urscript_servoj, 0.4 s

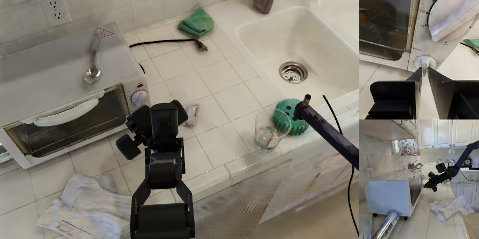R joints -15 116 57 30 -20 -27, 512 -81 64, 88 11 -46, 24 -94 24, 8. Camera -8 -22 808, 54 -16 -82, -32 -95 -2
servoj([-0.2695, 2.0296, 1.0004, 0.5164, -0.3468, -0.4630])
rq_move(232)

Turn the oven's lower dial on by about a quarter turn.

servoj([-0.2761, 2.0321, 0.9999, 0.5251, -0.3672, -0.1050])
rq_move(250)
